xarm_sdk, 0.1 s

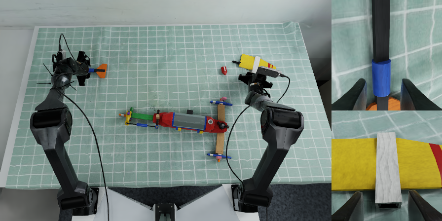R 527 -424 28, 82 -30 -49, -33 -94 2, 37. L 554 347 39, 50 -5 -87, 86 -7 50, 28. Camera 6 0 928, 36 -1 -93, -2 -100 0
right.set_servo_cartesian([527.2, -424.1, 28.3, 178.2, -60.8, -17.9])
right.set_gripper_position(305)
left.set_servo_cartesian([554.1, 346.6, 38.7, 150.1, 0.5, 85.3])
left.set_gripper_position(230)

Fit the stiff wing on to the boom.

right.set_servo_cartesian([533.2, -427.2, 20.3, 178.6, -59.7, -18.3])
left.set_servo_cartesian([559.1, 344.7, 26.6, 150.4, 0.5, 85.2])
left.set_gripper_position(222)
